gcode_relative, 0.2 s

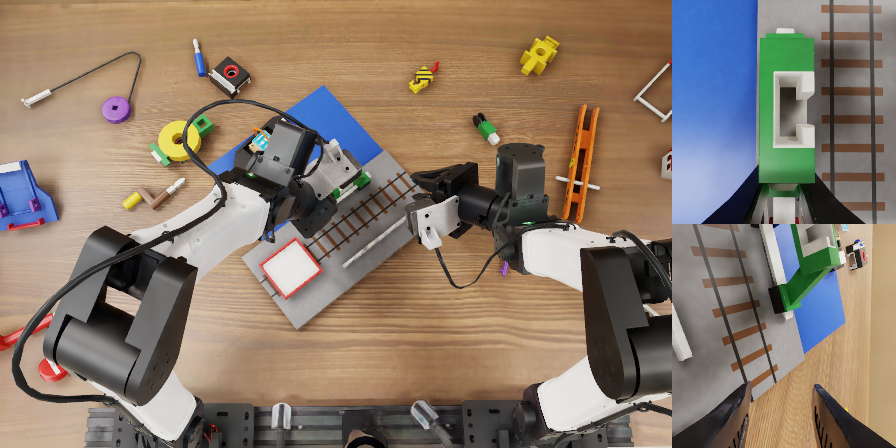R 357 -104 63, 50 67 -55, 62 16 76, 35. L 341 48 46, 29 -38 -88, -78 -63 2, 14. Camera 29 21 890, 31 1 -95, -1 -100 -1

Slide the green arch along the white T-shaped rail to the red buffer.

T1 G91 G1 X0.0 Y0.0 Z0.0 A0.0 B0.0 C0.0 S34.2
T2 G91 G1 X-4.9 Y5.9 Z0.0 A0.0 B0.0 C0.0 S0.0
